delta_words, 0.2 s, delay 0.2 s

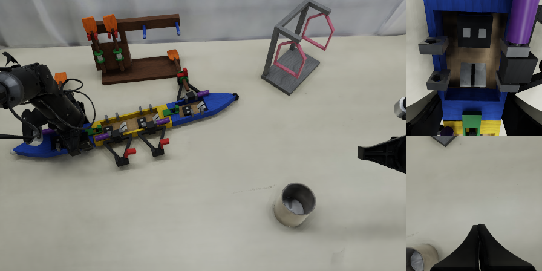R 338 512 287, 0 82 58, 100 1 -1, 0. L -273 685 414, 16 98 8, -26 -3 96, 58. Camera 713, 1 85 52, 100 -2 0

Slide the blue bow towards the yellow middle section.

R tipaway 0 L right 38 down 4 near 40 tipnear 2 cw 7 close 12
